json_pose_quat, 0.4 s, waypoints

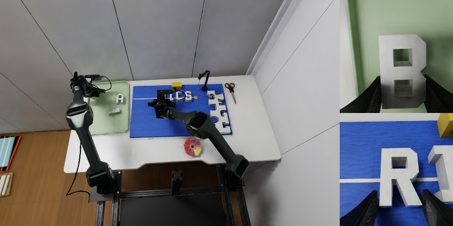R 472 24 33, 72 -2 -70, -3 -100 0, 50. L 527 442 48, 26 0 -97, 0 -100 0, 40. Camera -169 14 1057, 47 -3 -88, -6 -100 0
{"right": {"position": [0.472, 0.024, 0.033], "rotation": [0.005, 0.921, -0.012, 0.389], "gripper": 0.050}, "left": {"position": [0.527, 0.442, 0.048], "rotation": [0.001, 0.991, 0.001, 0.132], "gripper": 0.040}}

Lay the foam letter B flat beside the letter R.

{"right": {"rotation": [0.006, 0.921, -0.011, 0.389], "gripper": 0.049}, "left": {"position": [0.528, 0.443, 0.065], "rotation": [-0.003, 0.991, 0.005, 0.137], "gripper": 0.018}}
